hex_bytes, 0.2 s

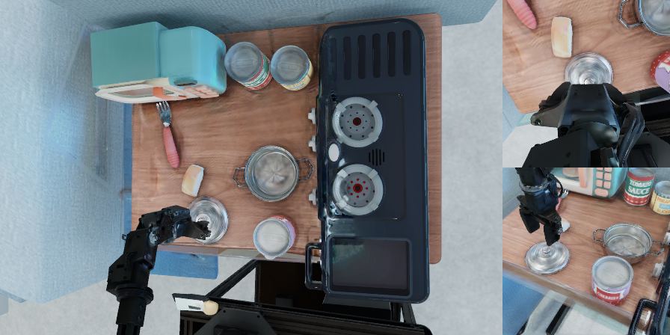R -314 672 -103, -1 100 1, 97 1 -24, 42. Camera 739, -29 96 0, 96 29 0

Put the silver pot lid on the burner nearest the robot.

8037FE85C7FF7F98092B9
